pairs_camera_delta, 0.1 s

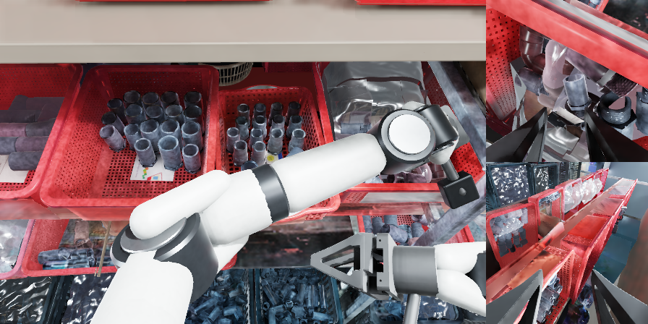R 114 141 471, -85 10 52, -50 -43 -75, 49. L 299 -24 604, 24 14 96, -88 45 16, 37. Camera 600, 1 -58 -81

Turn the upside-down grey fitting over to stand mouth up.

R: position x=+0 y=+0 z=+0 rotation rx=+0.0 ry=-0.1 rz=+0.1 grip=+1 | L: position x=-12 y=-11 z=-14 rotation rx=-2.8 ry=-0.9 rz=-6.6 grip=+1
